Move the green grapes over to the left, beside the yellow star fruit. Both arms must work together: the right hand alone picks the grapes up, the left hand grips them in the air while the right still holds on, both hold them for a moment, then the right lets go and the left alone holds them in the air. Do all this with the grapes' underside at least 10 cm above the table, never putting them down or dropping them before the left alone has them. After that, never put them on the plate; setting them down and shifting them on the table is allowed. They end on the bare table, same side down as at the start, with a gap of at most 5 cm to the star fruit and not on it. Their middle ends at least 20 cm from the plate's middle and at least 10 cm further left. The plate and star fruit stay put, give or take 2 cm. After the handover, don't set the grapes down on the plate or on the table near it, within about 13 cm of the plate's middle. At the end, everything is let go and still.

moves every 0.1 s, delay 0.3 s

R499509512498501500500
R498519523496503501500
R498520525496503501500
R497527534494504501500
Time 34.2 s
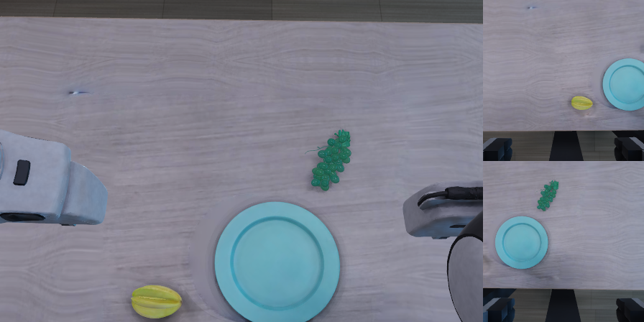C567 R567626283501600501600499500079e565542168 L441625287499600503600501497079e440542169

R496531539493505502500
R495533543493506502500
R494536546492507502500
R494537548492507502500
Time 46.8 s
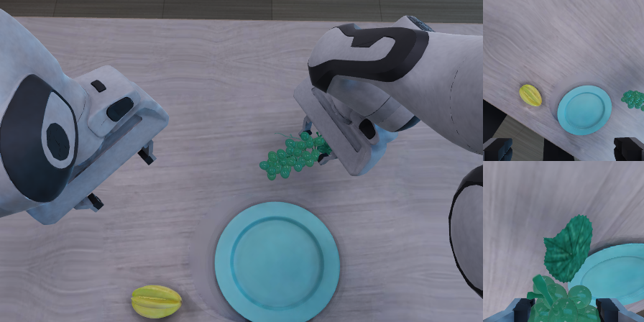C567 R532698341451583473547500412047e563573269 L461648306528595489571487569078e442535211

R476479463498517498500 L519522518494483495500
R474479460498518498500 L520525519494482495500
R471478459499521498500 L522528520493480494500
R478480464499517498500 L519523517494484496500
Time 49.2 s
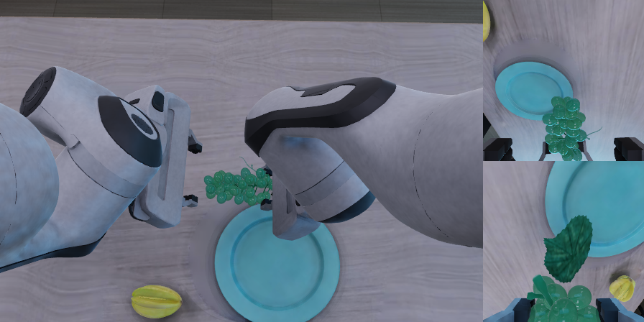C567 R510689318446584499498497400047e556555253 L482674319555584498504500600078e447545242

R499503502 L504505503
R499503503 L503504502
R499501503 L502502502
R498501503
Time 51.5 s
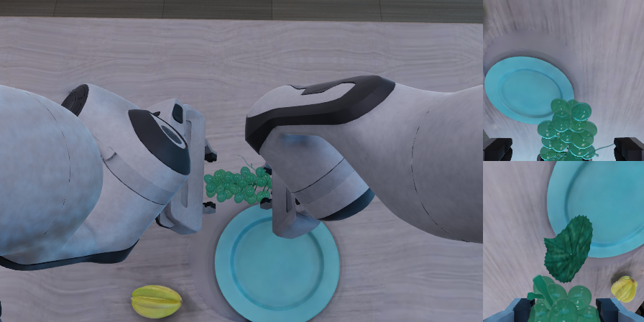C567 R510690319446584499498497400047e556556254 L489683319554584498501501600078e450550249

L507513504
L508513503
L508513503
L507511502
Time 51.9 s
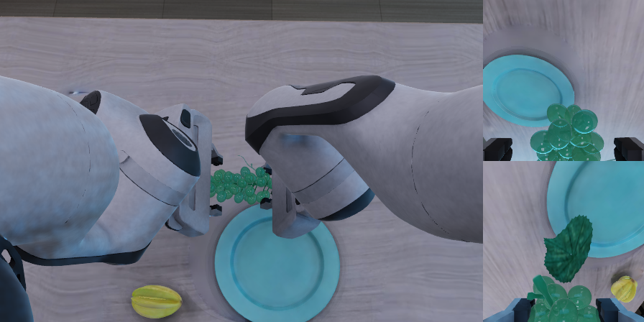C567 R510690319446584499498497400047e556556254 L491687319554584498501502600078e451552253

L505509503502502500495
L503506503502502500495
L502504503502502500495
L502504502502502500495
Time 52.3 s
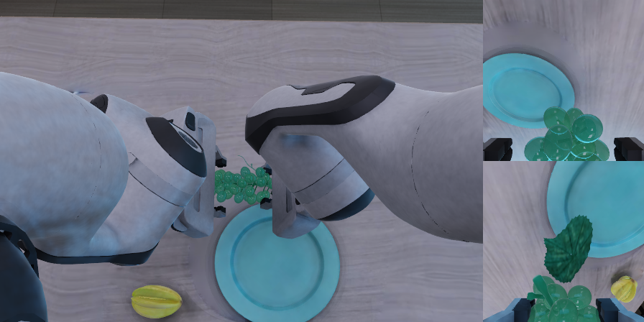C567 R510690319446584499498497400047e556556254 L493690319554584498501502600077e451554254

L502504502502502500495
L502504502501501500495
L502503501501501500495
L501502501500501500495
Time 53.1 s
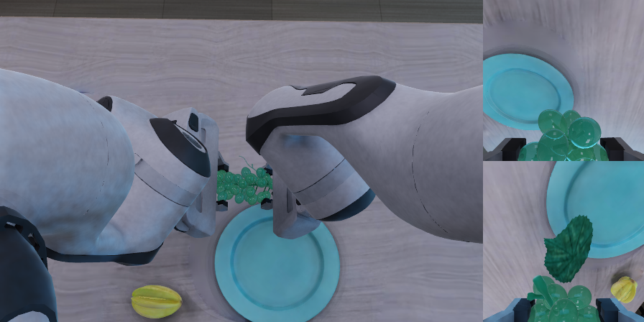C567 R510690319446584499498497400047e556556254 L493691320554584499502500600057e452555255

L499500500500500500495
L499500500500500500495
L499500500500500500507
hold
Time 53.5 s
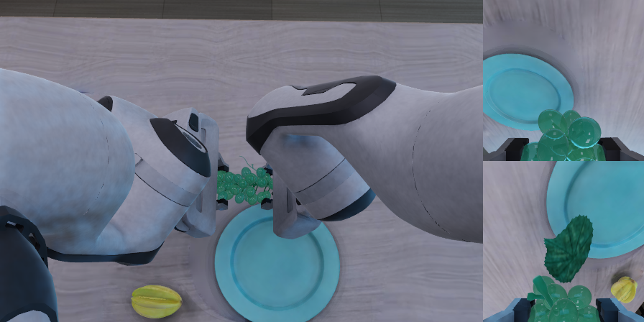C567 R510690319446584499498497400047e556556254 L493691320554584499502500600052e452555256

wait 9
R499499499500499501532
R499499499500499501532
R500499500500500500521
hold
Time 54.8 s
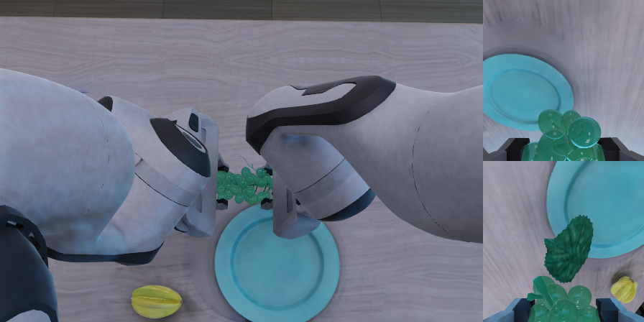C567 R510690319446584499498497400052e556556254 L493691320554584499502500600051e452555256

R502500501
R502500501
R502500501
R502500501
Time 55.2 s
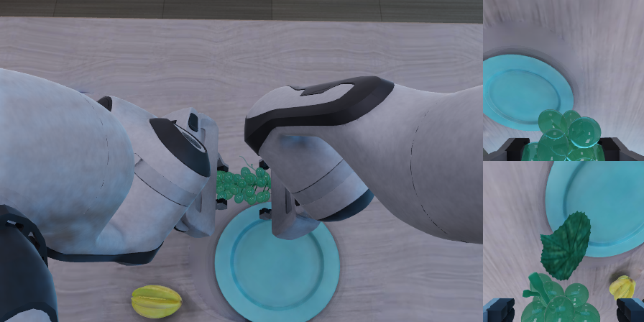C567 R509690319445584498499497400078e556555254 L493691320554584499502500600051e452555256

R502500501
R502500501
R502500501
hold
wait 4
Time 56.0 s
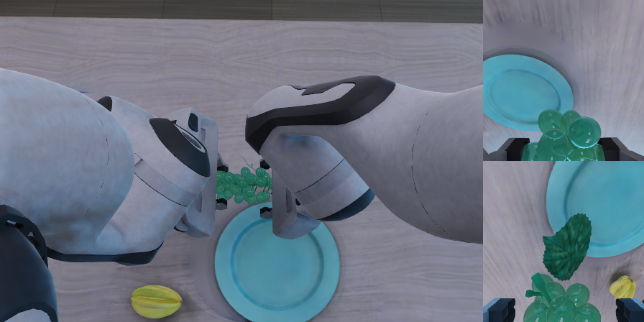C567 R510690319446584498498497400078e556555253 L493691320554584499502500600051e452555256

R507490500
R514479500
R522467500
R526458497
R523460494
R524459492 L492500496
R524459491 L483501492
R521465490 L480502490
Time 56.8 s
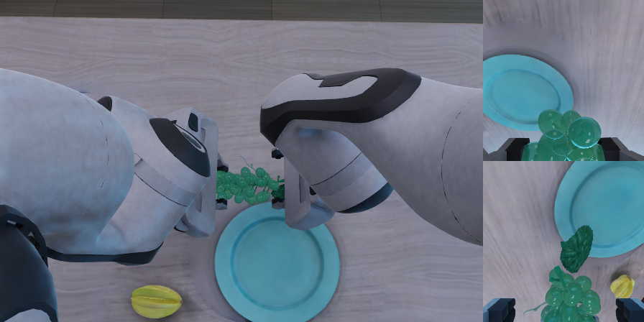C567 R515682322446584500498499400078e558551249 L493691320554584499502500600051e452555256

R520467491 L470502483
R518469491 L463501478499501499500
R514475491 L466499478
R509483492 L463498476
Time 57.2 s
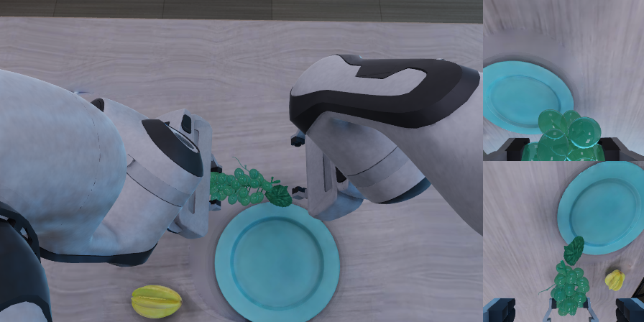C567 R522671322446584500498499400078e560545240 L489692319554584499502500600051e450555256

R504491492 L462497474499501498500
R501497492 L461497473
R499500493 L459499472
R499501494 L457501472499501498500
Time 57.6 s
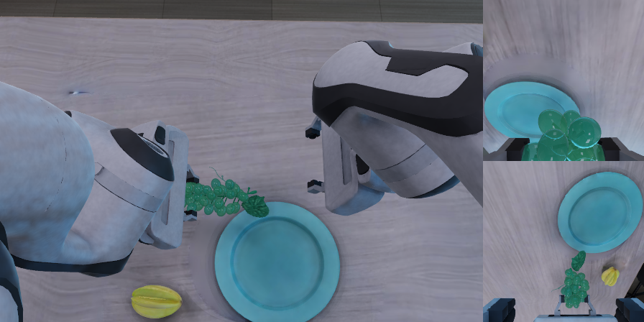C567 R527664321446584501497499400078e562542234 L477695314554584498503501600051e446554255

R499500495 L459502472
R500499497 L460507473
L462512474499502498500
L464515475499502498500
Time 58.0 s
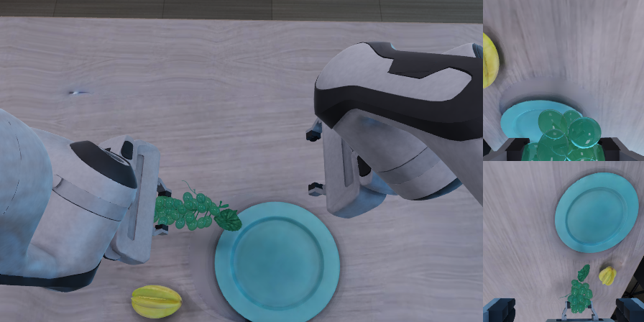C567 R527664320446584499498498400078e562542234 L466696309555583497503502600051e442553254

L469524478498502498500
L472533480498503499500
L476539482498503499500
L483544487498503499500
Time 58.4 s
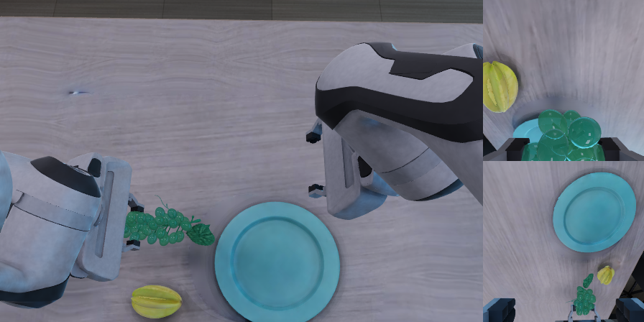C567 R527664319446584498498497400078e562542233 L453700302556583498502501600051e437554256

L489545494
L493543499
L496534502
L498530503
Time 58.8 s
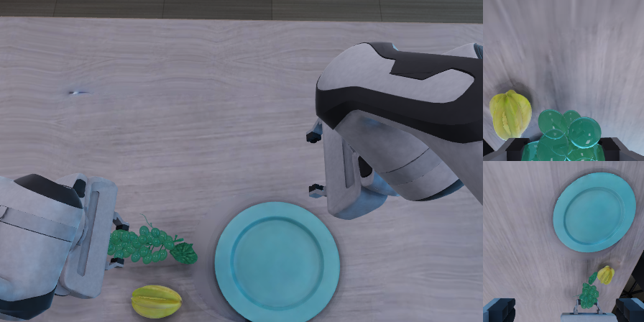C567 R527664319446584498498497400078e562542233 L447708297557582495505503600051e433559260

L499526504
L499523504
L499521503
L499519502
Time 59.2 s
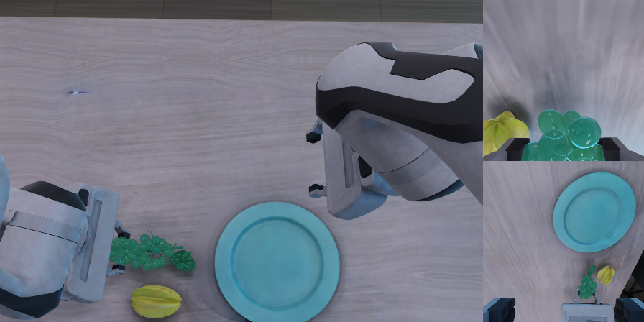C567 R527664319446584498498497400078e562542233 L446717296558581494506504600051e431566266

L500517502
L500516502
L500515502
L500514502
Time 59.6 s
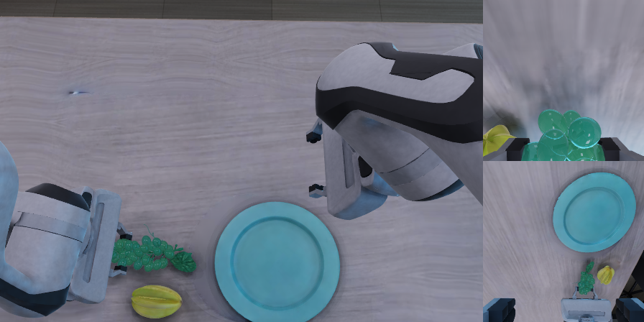C567 R527664319446584498498497400078e562542233 L446722297558581494506504600051e430570270

L500511502
L501509502
L501506502
L501505502
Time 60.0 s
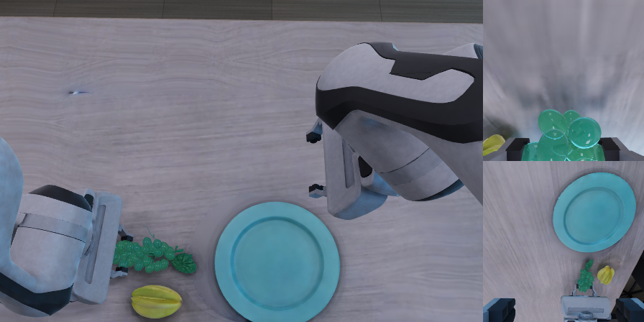C567 R527664319446584498498497400078e562542233 L446725297558581493506504600051e430572271

L501504502
L500504502
L500504501
L500503500
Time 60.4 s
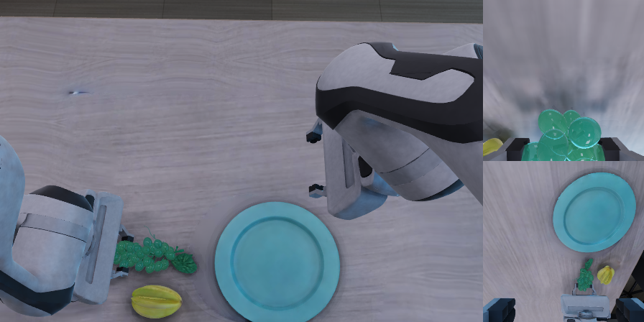C567 R527664319446584498498497400078e562542233 L446726297558581494506504600051e430573272

L500502500
hold
hold
hold
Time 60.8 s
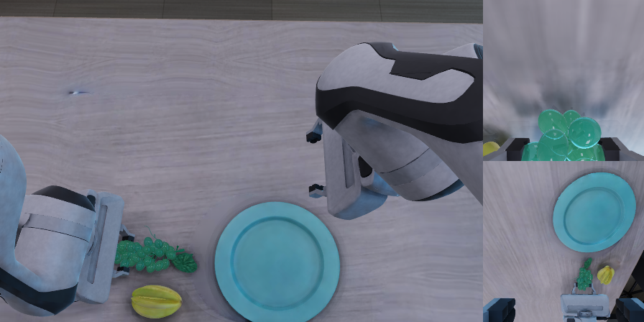C567 R527664319446584498498497400078e562542233 L446727297557582494505503600051e429574272

hold
L500499500500500500527
L500499500500500500527
L500499500500500500517
hold
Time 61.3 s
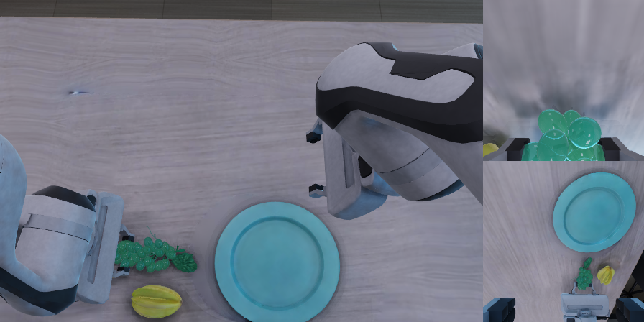C567 R527664319446584498498497400078e562542233 L446727297557582494505503600056e429574272

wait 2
L493489500
L485478501
L476461502
L469445500
L474431497
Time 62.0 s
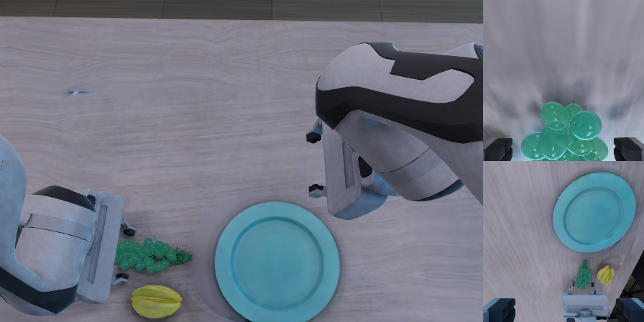C567 R527664319446584498498497400078e562542233 L445727298557582495505503600078e429573271

L481423493497499498500
L492426490497499498500
L500432487496499499500
L504452486496499499500
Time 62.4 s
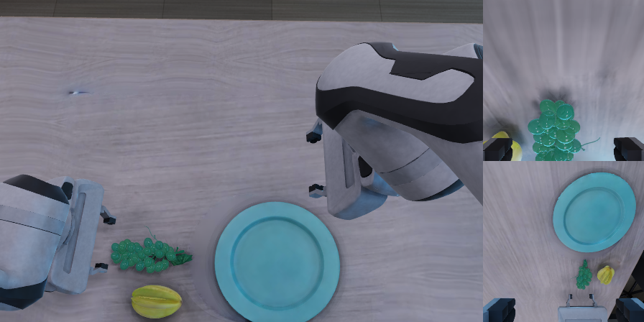C567 R527664319446584498498497400078e562542233 L437716301556583496506501600078e428566265

L505470485496500499500
L505485485495500499500
L504493486495500500500
L504496488495500500500
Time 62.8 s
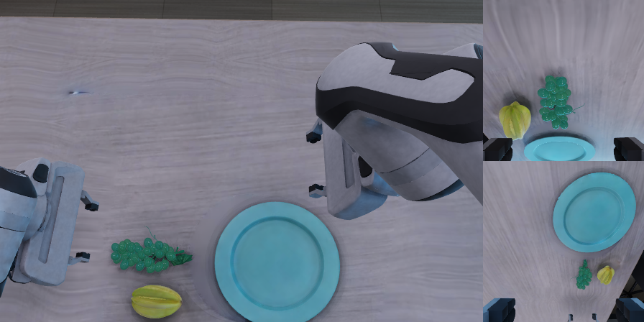C567 R527664319446584498498497400078e562542233 L435699302557582498505499600078e430554254

L503495490495500500500
L503495492496500500500
L502495495
L501496498
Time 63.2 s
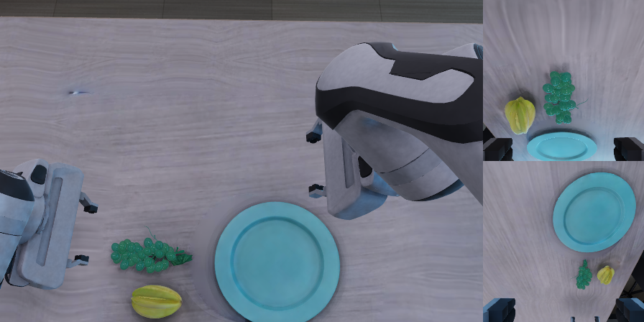C567 R527664319446584498498497400078e562542233 L435698299557582496505502600078e430552252

L500497499
hold
hold
hold
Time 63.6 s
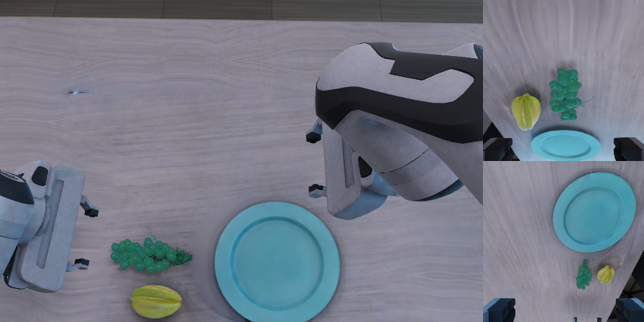C567 R527664319446584498498497400078e562542233 L436696298557582494505504600078e431551251

hold
hold
hold
hold
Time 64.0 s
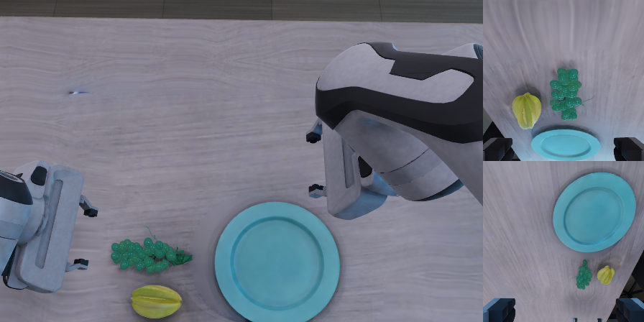C567 R527664319446584498498497400078e562542233 L436696298557582494505504600078e431551251

hold
hold
hold
hold
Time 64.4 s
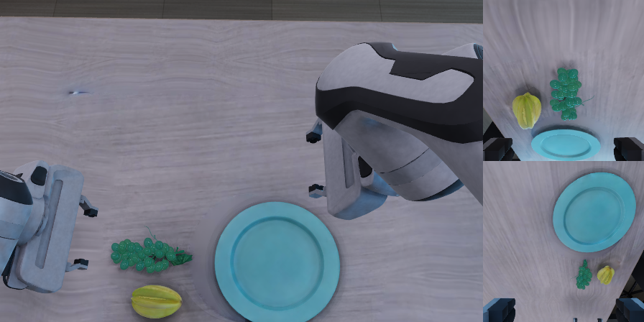C567 R527664319446584498498497400078e562542233 L436696298557582494505504600078e431551251

hold
hold
hold
hold
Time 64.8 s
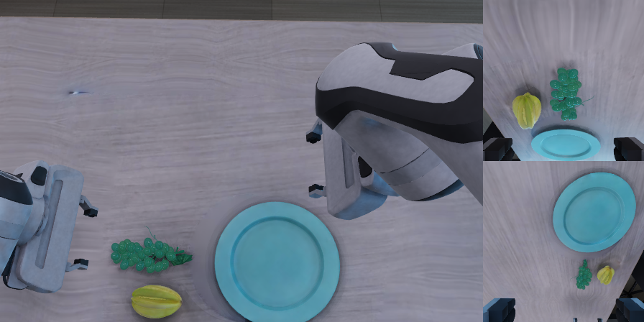C567 R527664319446584498498497400078e562542233 L436696298557582494505504600078e431551251

hold
hold
hold
hold
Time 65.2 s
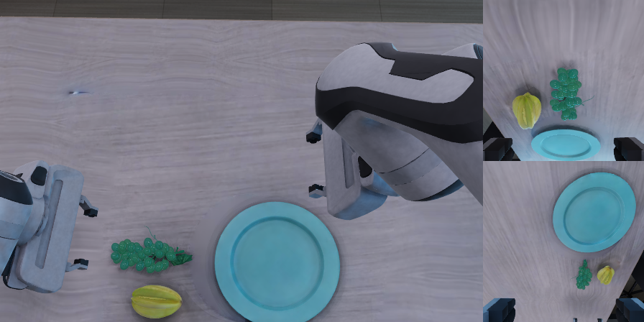C567 R527664319446584498498497400078e562542233 L436696298557582494505504600078e431551251

done
